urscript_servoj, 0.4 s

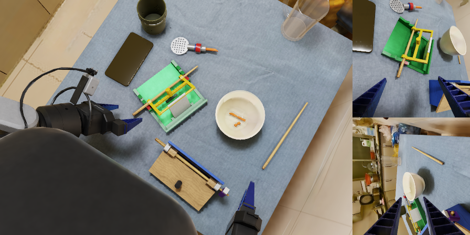R joints 58 -25 13 -137 -15 4 -11, 218 -226 161, 88 7 -47, -45 -18 -87, 42. L joints -2 70 -65 -133 -35 36 -31, 228 134 92, 62 -44 -65, -1 -83 55, 101. Camera 167 -56 904, 14 9 -99, 52 -85 0
servoj([1.0118, -0.4423, 0.2340, -2.3971, -0.2534, 0.0641, -0.1903]) # right
rq_move(152) # right
servoj([-0.0378, 1.2173, -1.1397, -2.3157, -0.6096, 0.6212, -0.5486]) # left
rq_move(6) # left

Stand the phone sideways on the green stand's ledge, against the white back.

rq_move(150) # right
servoj([-0.3225, 1.1987, -1.2059, -2.3515, -0.1988, 0.8962, -0.2941]) # left
rq_move(0) # left
